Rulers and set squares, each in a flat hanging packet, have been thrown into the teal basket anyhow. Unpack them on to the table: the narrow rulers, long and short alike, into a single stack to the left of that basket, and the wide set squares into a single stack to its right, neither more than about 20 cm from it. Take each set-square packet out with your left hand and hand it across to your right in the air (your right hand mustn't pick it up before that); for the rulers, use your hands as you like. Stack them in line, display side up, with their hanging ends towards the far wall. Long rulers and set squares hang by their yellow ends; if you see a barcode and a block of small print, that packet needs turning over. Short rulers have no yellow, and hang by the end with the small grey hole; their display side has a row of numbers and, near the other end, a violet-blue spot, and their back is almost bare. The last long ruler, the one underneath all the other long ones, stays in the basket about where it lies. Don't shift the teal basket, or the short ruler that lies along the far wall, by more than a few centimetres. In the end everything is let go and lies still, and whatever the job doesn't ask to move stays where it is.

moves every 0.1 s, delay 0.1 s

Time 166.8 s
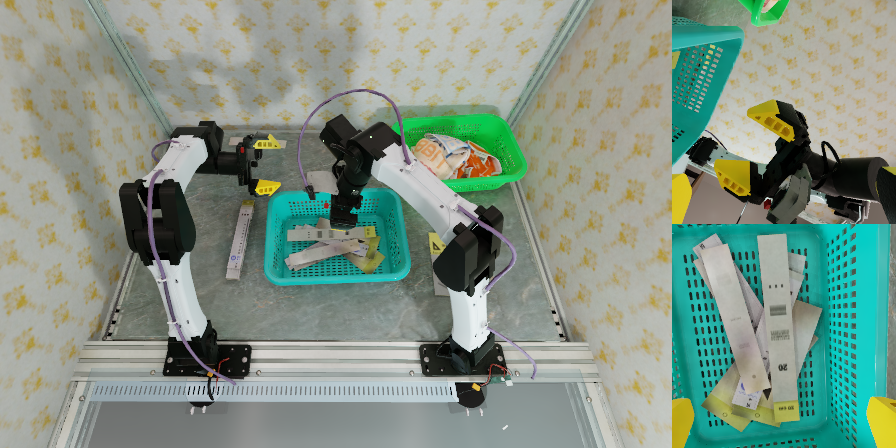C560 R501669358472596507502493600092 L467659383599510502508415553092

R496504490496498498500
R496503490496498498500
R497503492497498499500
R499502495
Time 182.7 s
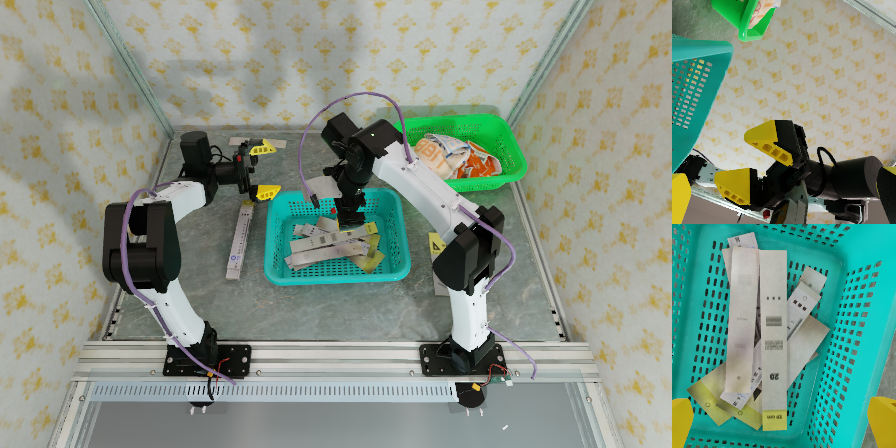C560 R501667356469595502474489596093 L466661382599505513497414551093

R508512494494501494500 L500498499
R506510496495501496500 L500498499
R503505497498500498500 L500498499
R502500499
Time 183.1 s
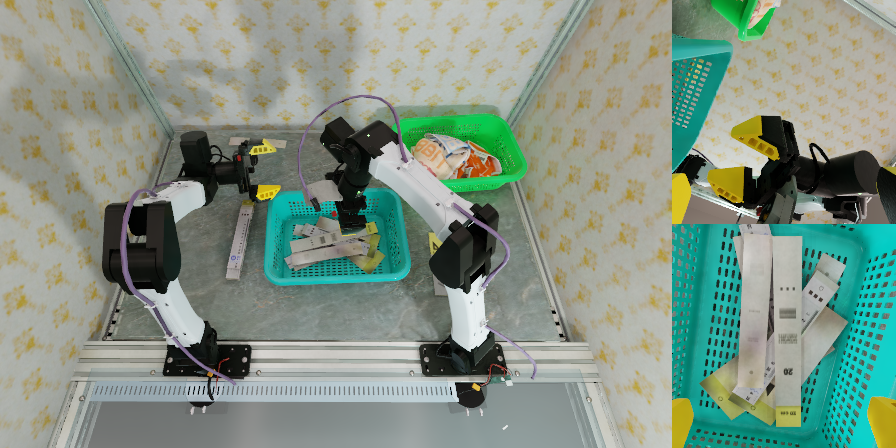C560 R502671354474597497475496597093 L466661382599505513497414551093

hold
hold
hold
R507513503501500497460
R513527506502500494460
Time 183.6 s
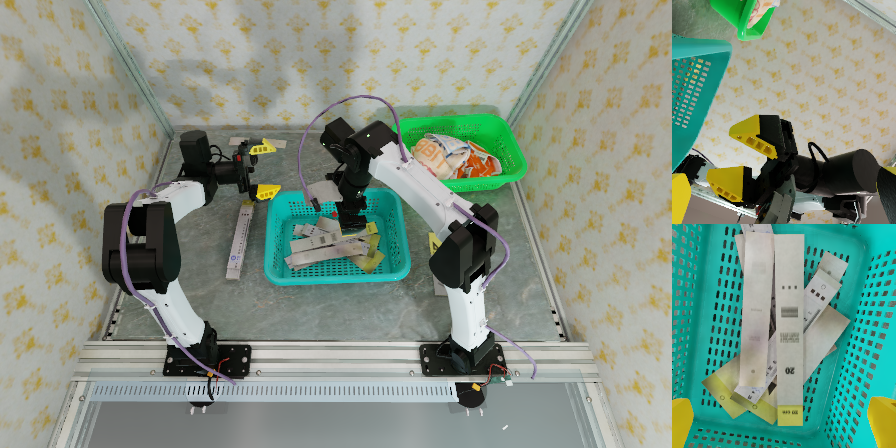C560 R503671354475597497475497597084 L466660382599505513497414550093

R512527507502500494475
R513525514506500495500
R514523520509500496500
R518529521509499494500
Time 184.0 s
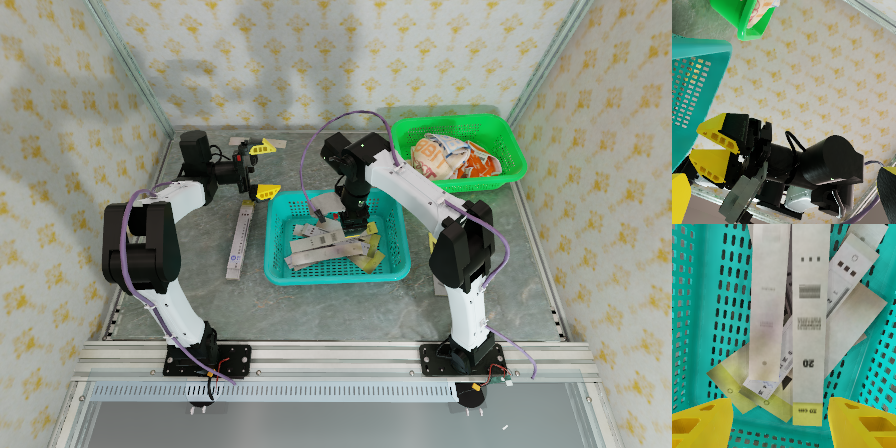C560 R507682353485599493476503597051 L466660382599505513497414550093

R520528522509498493500
R519527524510498493500
R517526522510498494500
R515527520509498494500
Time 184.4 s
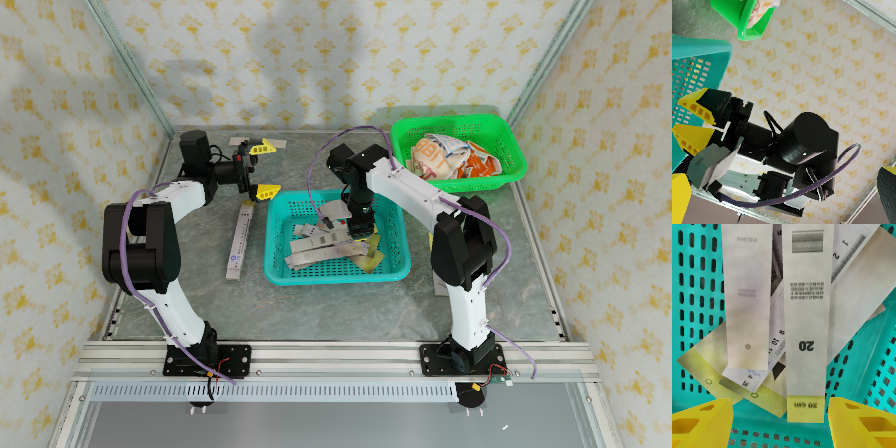C560 R514692357494600497477502597051 L466660382599505513497414550093

R511525518508497494500
R507522517507497495500
R504522514505497496500
R504523511504498497500
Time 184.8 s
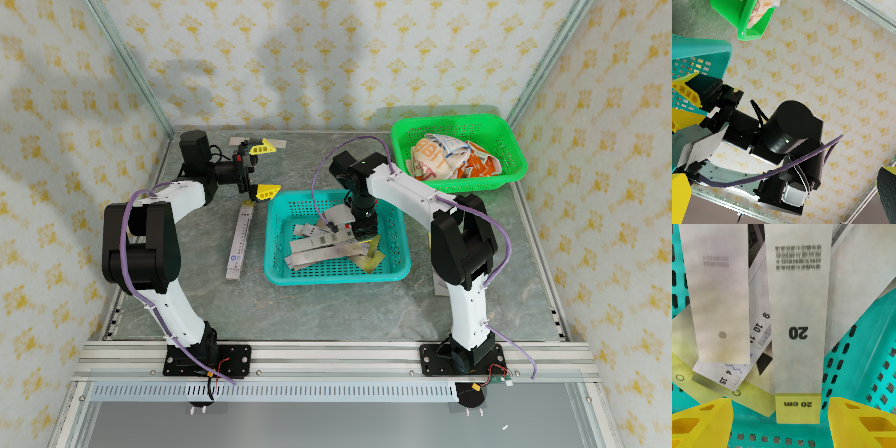C560 R518698359500600502477498597051 L466660382599505513497414550093

R503521509503498497500
R502516508502498498500
R501515508502498499500
R501515506502498499500
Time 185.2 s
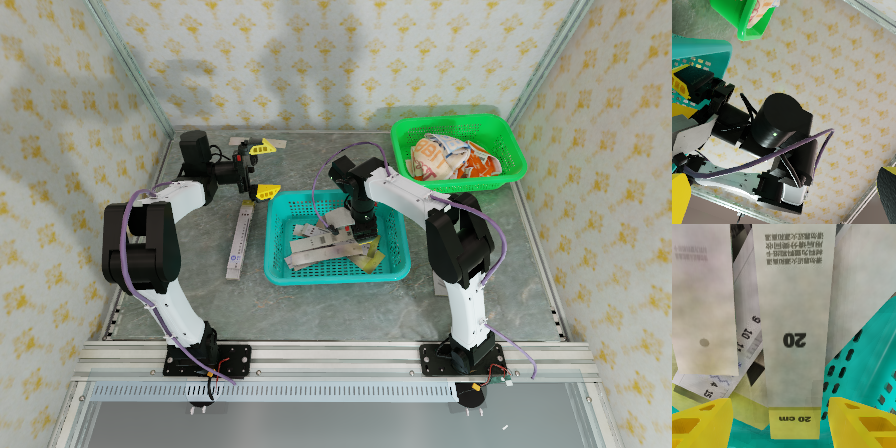C560 R518702360503600503477498597051 L466660382599505513497414550093

R501515506502498499500
R501515505501498499500
R500514506
R501513505
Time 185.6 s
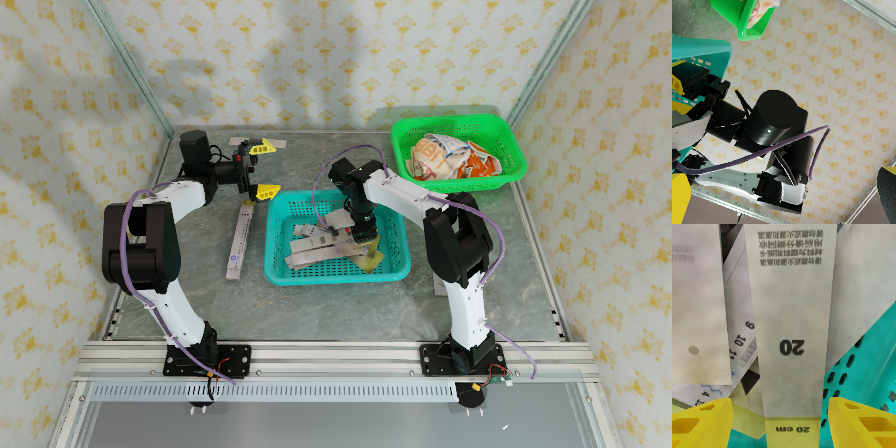C560 R518705361503600504477497597051 L466660382599505513497414550093

R501511504
R501509504
R501508504
R501508503
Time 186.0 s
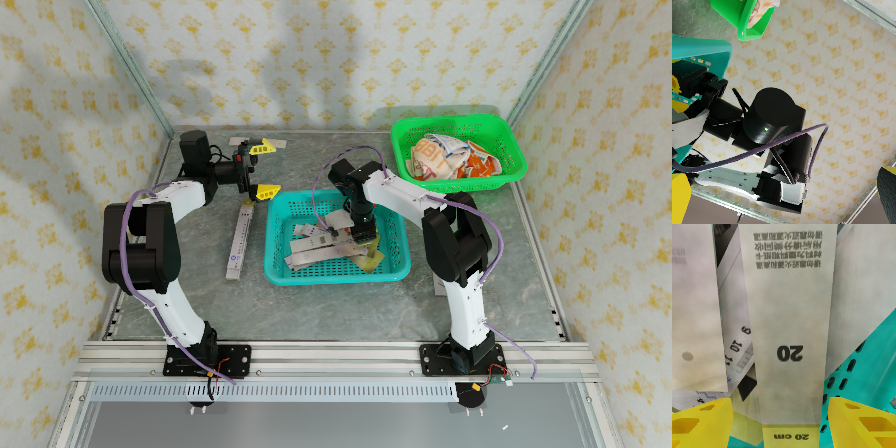C560 R518705361503600504477497597051 L466660382599505513497414550093

R501508504
R502507503
R502505502
R502502502
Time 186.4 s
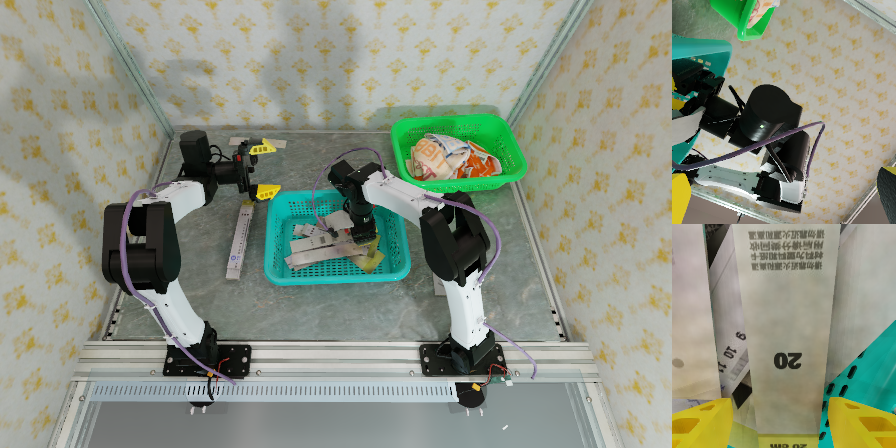C560 R518707361503600504476497597051 L466660382599505513497414550093

hold
hold
hold
hold
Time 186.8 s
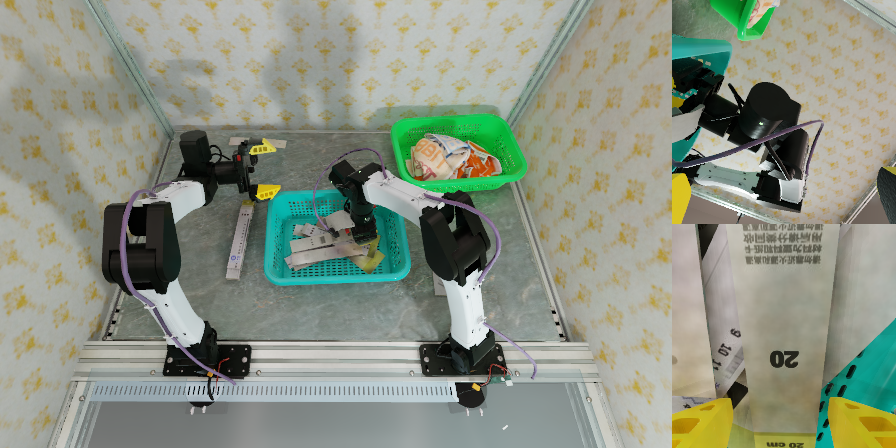C560 R518708362503600504475497597051 L466660382599505513497414551093

hold
R500500499500500500479 L508499493499504500473
R500500499500500500479 L516499486498507501473
R500500499500500500489 L525497475498512502485
L532493466498516503500
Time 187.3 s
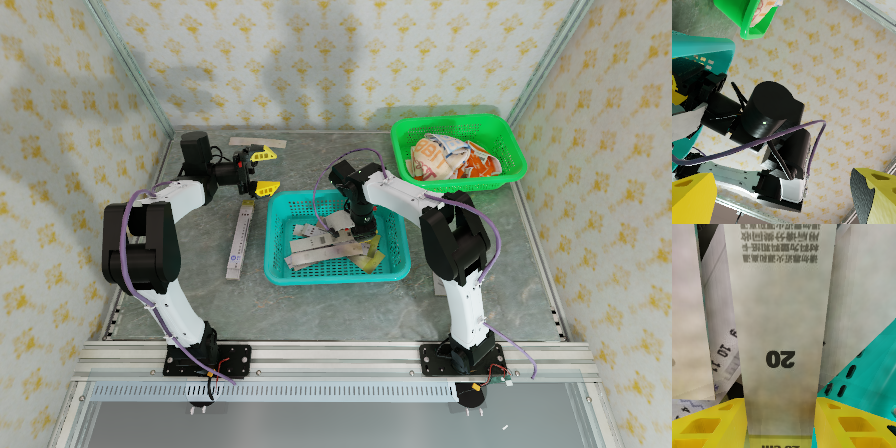C560 R518708362503600504475497597035 L467661381599505512498414552066

L531493464498516502500
L531498458495517502500
R500500499500500500506 L532505455491519503500
L527511462489516502500
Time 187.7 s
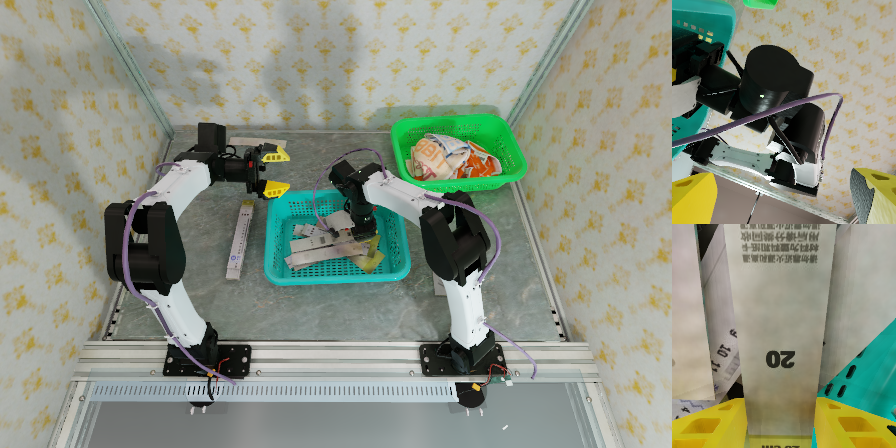C560 R518708362503600504475497597035 L475655374600509499508411546066

R500493498501500501500 L530516466488515502500
R500487497502499502500 L533515467487514502500
R499472494504498505500 L525511475490510502500
R498457492507496509500 L515508486492506501500
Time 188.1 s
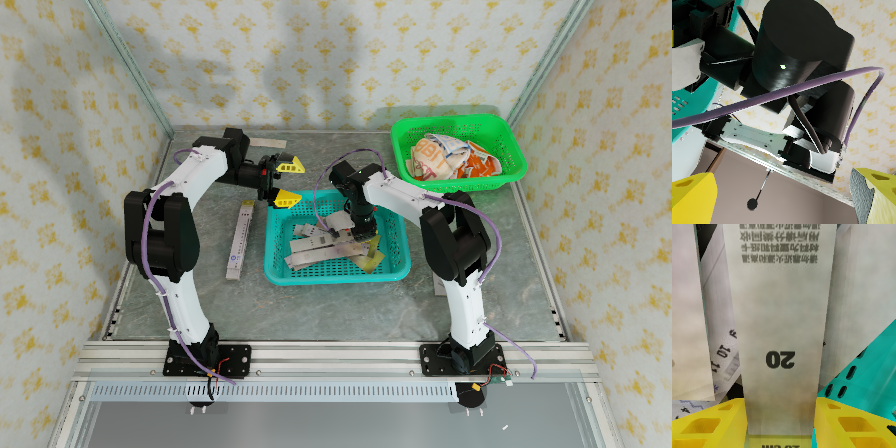C560 R519708362503600505475496597035 L483657366598511485516413547066

R496449493509495511500 L506509495493503501500
R490442496514493517500 L504509498493502501500
R483443496516492521500 L504510498493502501500
R479451496516491524500 L504510498492502501500
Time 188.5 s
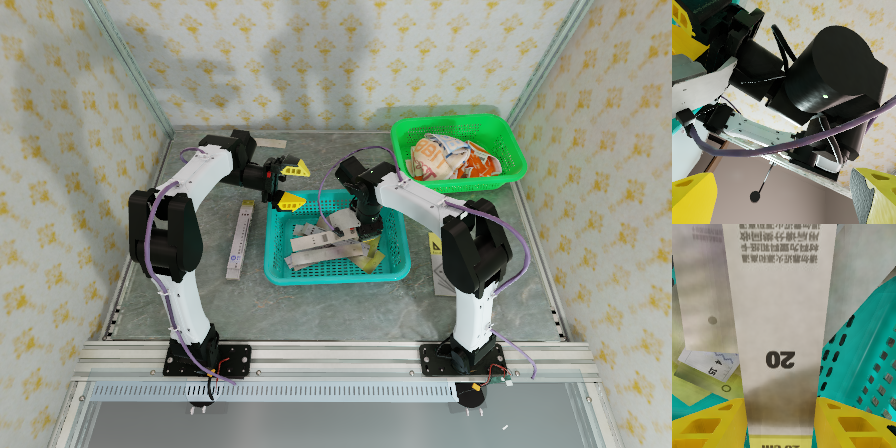C560 R520698359496599512472487595034 L485656364598511482518413547066

R473454500517491526500 L504509497493501501500
R469457505518491529500 L503505497495501501500
R467458507519491530500 L502501496497501501500
R467458509520491531500 L501501497
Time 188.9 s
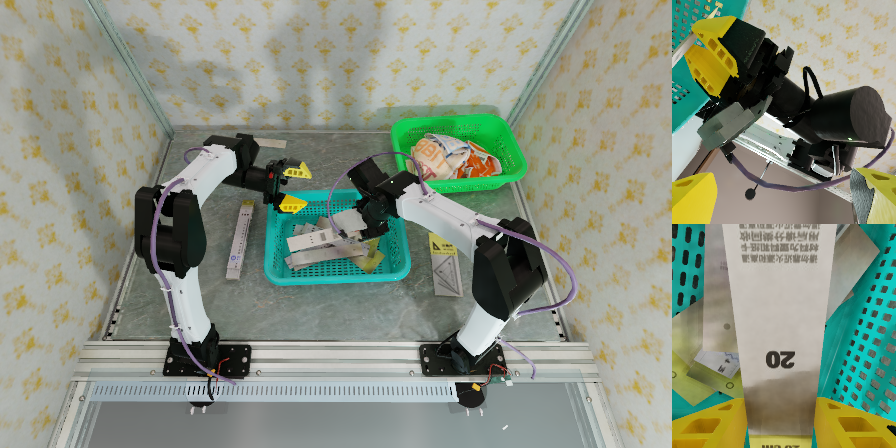C560 R518690356478595523470471591034 L486659364598510481519416551066

R467456512521491532500
R468454515521491534500
R470453518522492535500
R472451519522492535500
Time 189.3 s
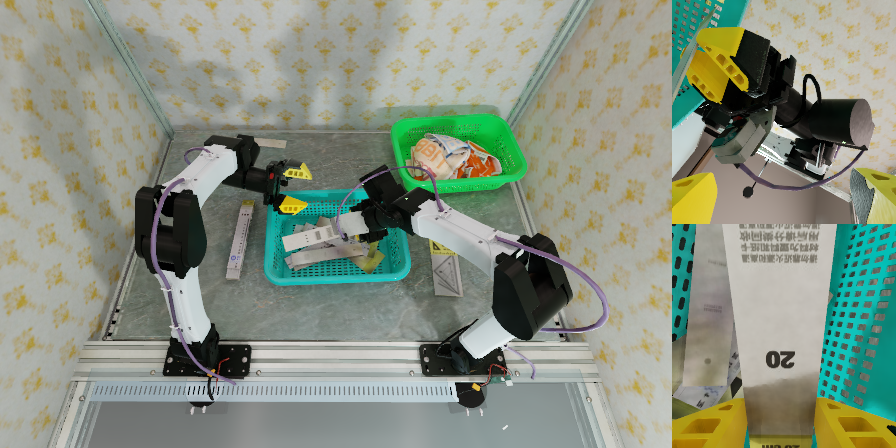C560 R513687356456584532473454585034 L486659363597510480519417552066

R473449519523492535500
R474446519523491536500
R476444519524492537500
R478442518524492537500
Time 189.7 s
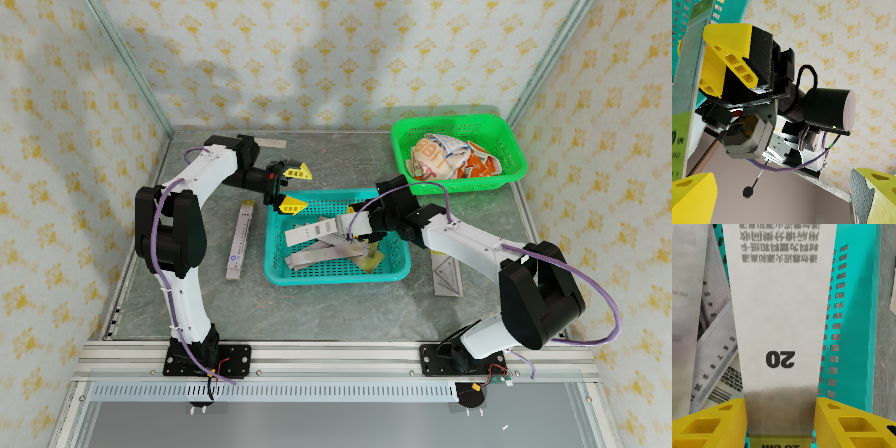C560 R510686359437567539483439577034 L486659363597510480519417552066

R479439516524492538500
R480436514523492536500
R482439512521492533500
R484446509518493528500
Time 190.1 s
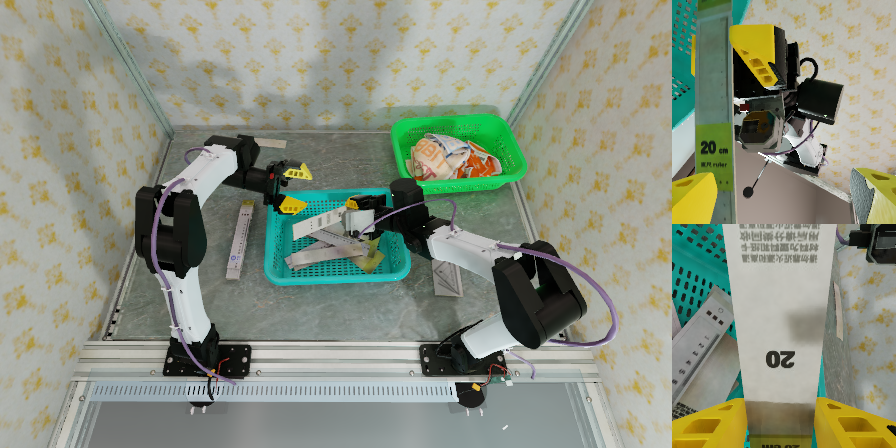C560 R507680363421542545499425567034 L486659363597511480520417552066

R487455506514494522500
R490458503513494519500
R491459503512495518500
R492462502512495517500
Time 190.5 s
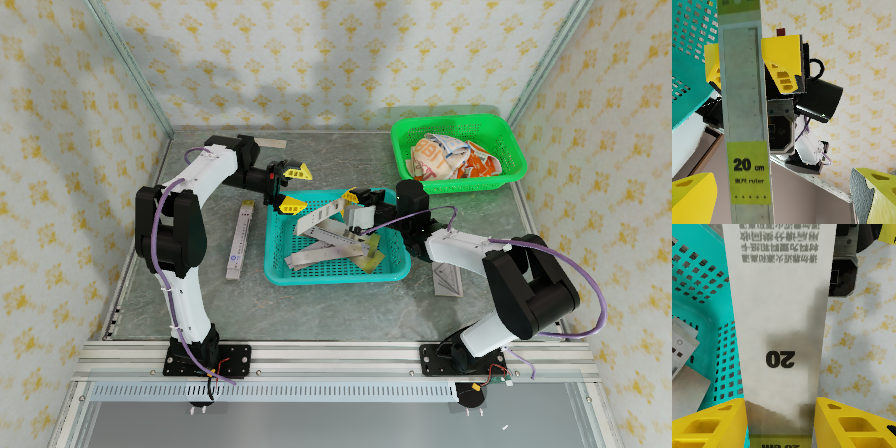C560 R505674365414524546509420559034 L486659363597511480520417552066

R493467501510496514500
R495470500508496512500
R496472500507497509500
R497476499506497508500
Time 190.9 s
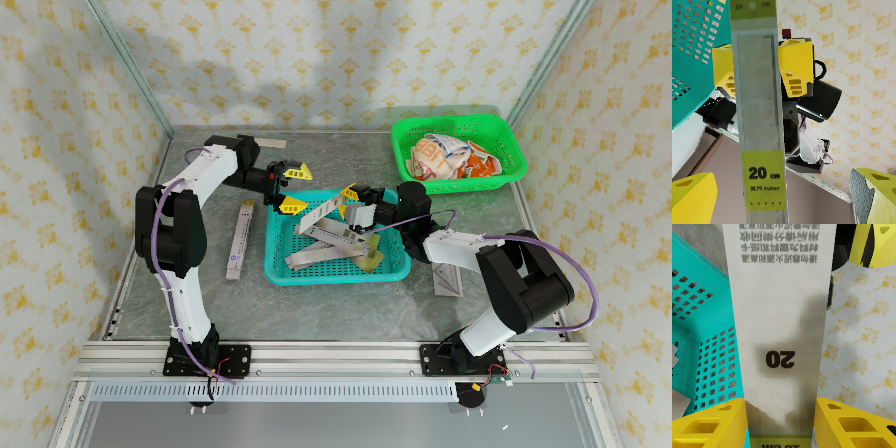C560 R504670366412516545514418556034 L486659363597511480520417552066

R497479499505497507500
R498480499504497506500
R498483500504498505500
R498486501503499504500
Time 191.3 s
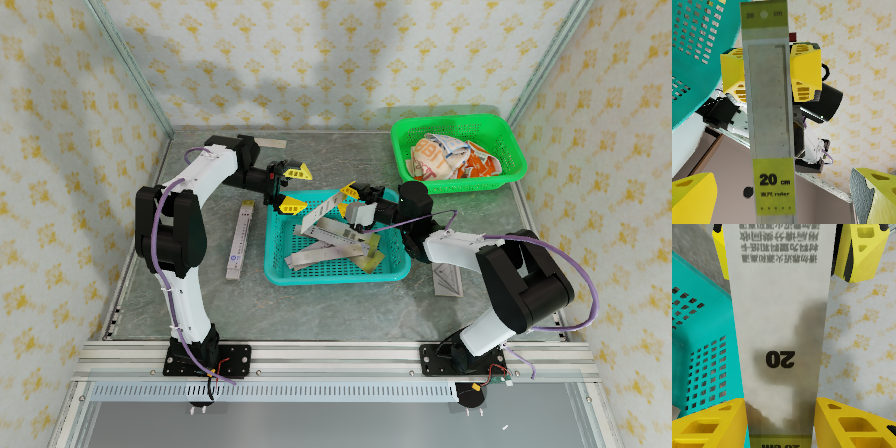C560 R503668366411511544516418554034 L486659363597511480520417552066

R499489501503499503500
R499492501
R499495501
R499497502
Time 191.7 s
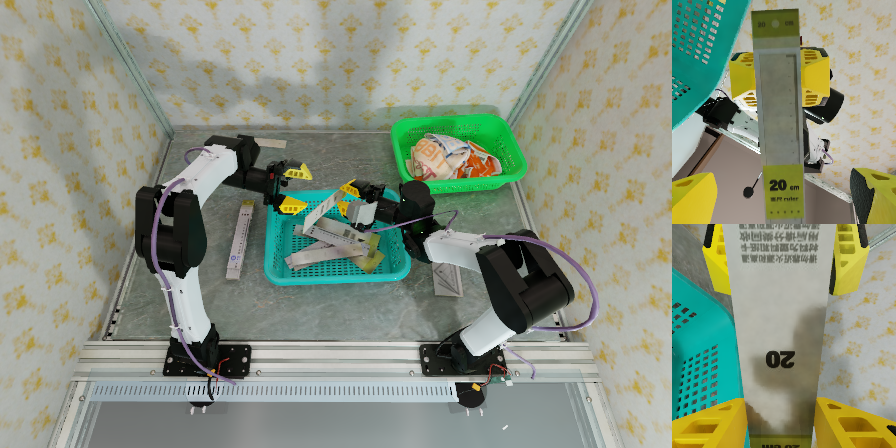C560 R503665365410508543518417553034 L486659363597511480520417552066

R500498502
R500498502
R500498502
hold
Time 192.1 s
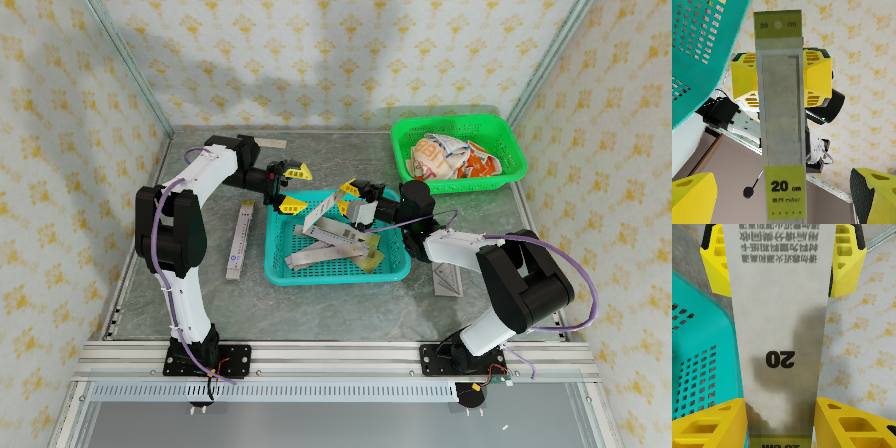C560 R503665365410507543518417552034 L486659363597511480520417552066

hold
hold
R500502500
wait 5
L512501498500500499493
L522502495500501499493
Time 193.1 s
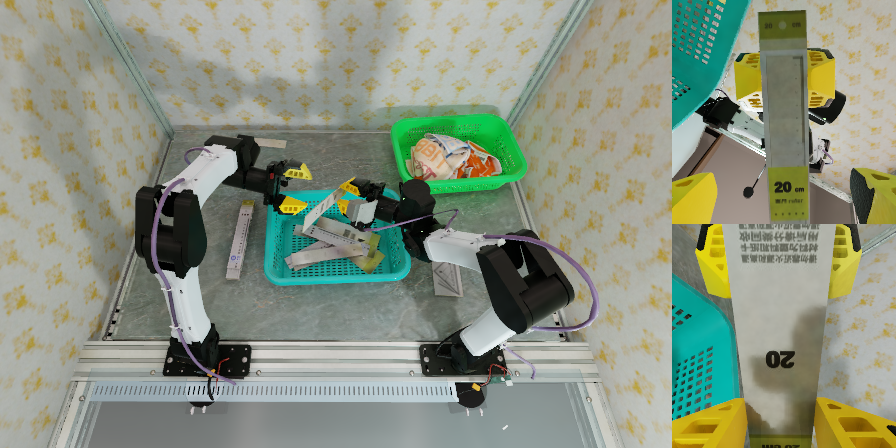C560 R503664366410507543519417552034 L486659363597511480520417553065

L528500493
L521488499506500498500
L516482506509499497500
L513484507509498497500
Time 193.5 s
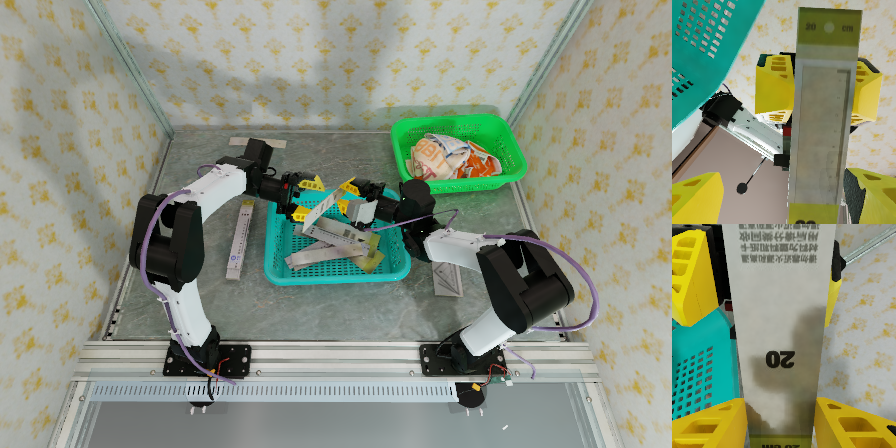C560 R503664366410507543519417552034 L494663360597511477522421558060

L513489502507499498500
L513489499507499498500
L508486500508499498500
L506485500508498498500
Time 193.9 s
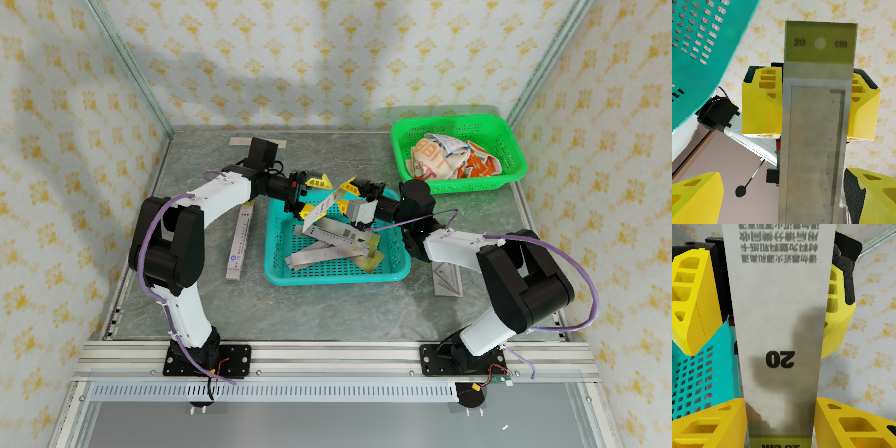C560 R503664366410507543519417552034 L498664360597510477522422558060

L506485499508498498500
L507487497508499498500
L506487497508499498500
L504486498508499498500
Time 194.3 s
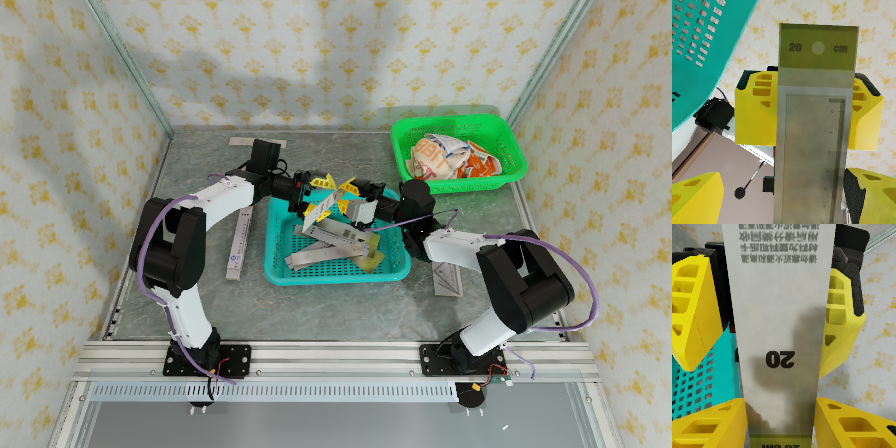C560 R503664366410507543519417552034 L500664360597510477522421558060

L503487498508499498500
L502488497507499498500
L501488498507498498500
L500488498507498498500
